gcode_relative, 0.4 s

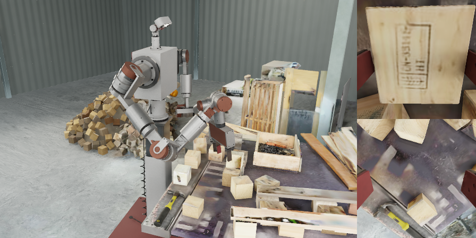R 472 -320 265, 13 12 -98, 68 -73 0, 84. L 351 143 84, 12 3 -99, -4 -100 -3, 84. Base. Head 0 57. Camera 682 -1697 950, -29 89 -34, 95 31 0

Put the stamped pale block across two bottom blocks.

T2 G91 G1 X0.4 Y1.6 Z-2.0 A-1.5 B0.0 C0.2 S84.0
